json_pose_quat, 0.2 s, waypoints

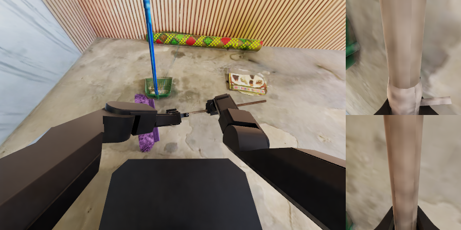R 641 -224 144, 29 15 -94, -93 -17 -32, 18. L 596 47 137, 51 22 -83, -82 -14 -55, 18. Base. Camera 218 27 808, 50 0 -86, -1 -100 0
{"right": {"position": [0.641, -0.224, 0.144], "rotation": [0.153, -0.763, 0.625, -0.067], "gripper": 0.018}, "left": {"position": [0.596, 0.047, 0.137], "rotation": [0.258, -0.742, 0.603, -0.136], "gripper": 0.018}, "base": [0.000, 0.000, 0.000]}

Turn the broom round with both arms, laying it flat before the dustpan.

{"right": {"position": [0.619, -0.223, 0.125], "rotation": [0.144, -0.749, 0.645, -0.046], "gripper": 0.000}, "left": {"position": [0.586, 0.049, 0.126], "rotation": [0.246, -0.730, 0.627, -0.117], "gripper": 0.000}}
